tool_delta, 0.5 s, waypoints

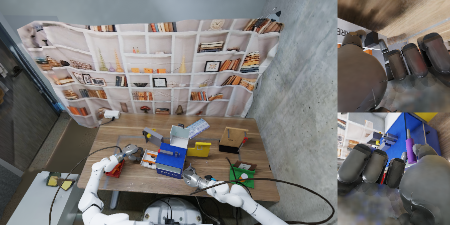R 120 1099 439, 8 49 87, 99 8 -13, 13, tips -50 -145 235, -49 -167 234, -21 -135 138, -1 -137 134, 13 -143 127. L -233 1275 631, 44 90 5, 19 -15 97, 28, tips -64 146 218, -63 183 217, -33 154 123, -15 157 118, 1 164 112. Camera 1343, -1 77 64, 100 1 0

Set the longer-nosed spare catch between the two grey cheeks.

R500445517505487498487t500500500 L481503463499501499502i500499500
